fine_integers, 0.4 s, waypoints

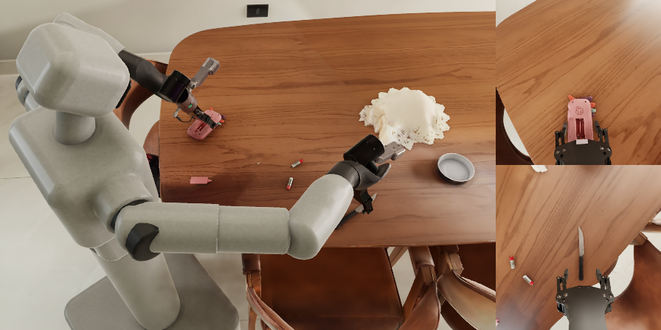R 564 -313 87, 18 0 -98, -3 -100 0, 69. L 421 241 42, 39 12 -91, 30 -96 0, 71. Camera -85 -644 1162, 37 46 -81, 78 -62 0
56446,-31330,8745,31275,-467,2808,6929,42146,24072,4244,-29750,-4480,-6413,7060

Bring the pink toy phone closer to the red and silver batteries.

56447,-31335,8748,31275,-466,2825,7040,42072,24260,1847,-29758,-4479,-6382,6998
